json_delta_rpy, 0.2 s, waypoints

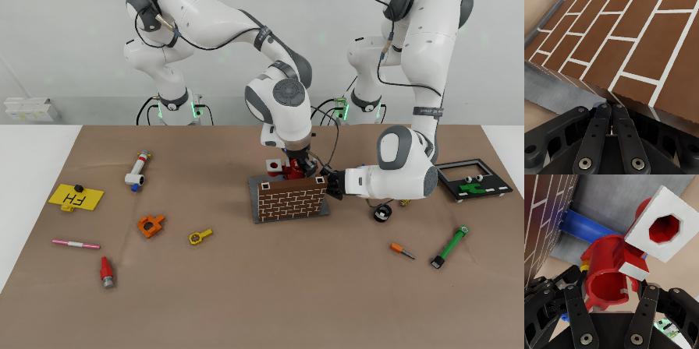R 461 80 123, -16 16 -97, -81 -58 4, 60. L 495 128 89, -44 -64 -63, -34 -53 78, 0. Camera 1058 -40 876, -60 1 -80, 0 100 1

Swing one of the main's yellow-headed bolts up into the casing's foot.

{"right": {"position": {"x": 6.4, "y": 2.2, "z": 1.9}, "rotation": {"roll": 0.7, "pitch": -0.9, "yaw": -0.3}, "grip": 0.23}, "left": {"position": {"x": 0.9, "y": 9.3, "z": -13.8}, "rotation": {"roll": 0.0, "pitch": -0.7, "yaw": 0.8}}}
